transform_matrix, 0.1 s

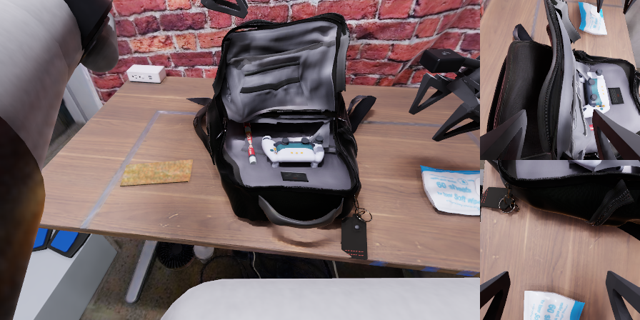R 439 -302 207, 0 40 -91, 100 -1 -1, 84. L 635 55 353, -8 -79 -60, -100 4 8, 59. Base. Camera 64 61 484, 70 0 -71, 0 -100 0
right matrix: 0.014 1.000 -0.001 0.439 0.914 -0.013 0.405 -0.302 0.405 -0.007 -0.914 0.207; gripper: 0.084
left matrix: 0.036 -0.996 -0.081 0.635 -0.606 0.043 -0.794 0.055 0.794 0.078 -0.602 0.353; gripper: 0.059
base: 0.000 0.000 0.000

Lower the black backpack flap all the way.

right matrix: 0.014 1.000 -0.002 0.439 0.914 -0.011 0.405 -0.302 0.405 -0.008 -0.914 0.207
left matrix: 0.033 -0.995 -0.093 0.633 -0.607 0.054 -0.793 0.052 0.794 0.082 -0.602 0.352; gripper: 0.060
